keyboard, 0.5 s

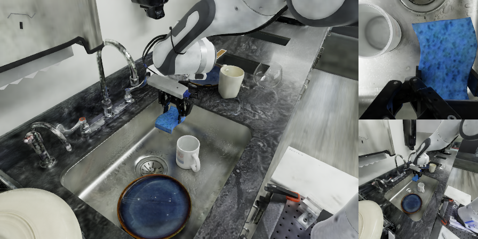R 5 575 682, -10 99 -12, -82 -2 57, 61. Camera 554, 3 65 76, 100 -5 0

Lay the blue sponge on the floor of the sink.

> f49 w1 k1 e8 x40
